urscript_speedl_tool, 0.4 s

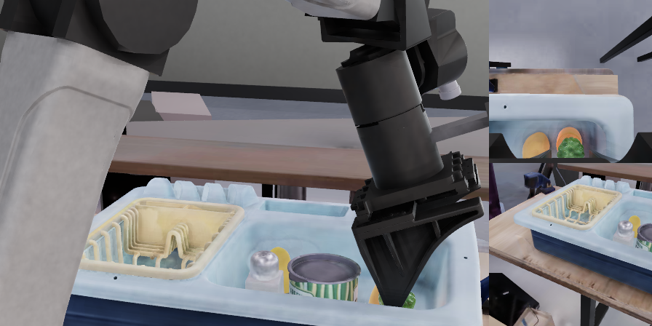R 127 277 584, 35 93 -10, -26 -1 -97, 44. Camera 356, 0 28 96, 100 0 0

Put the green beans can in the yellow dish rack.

speedl(in_tool([-0.003, 0.004, -0.001, -0.03, -0.01, -0.01]), a=5)
rq_move(97)
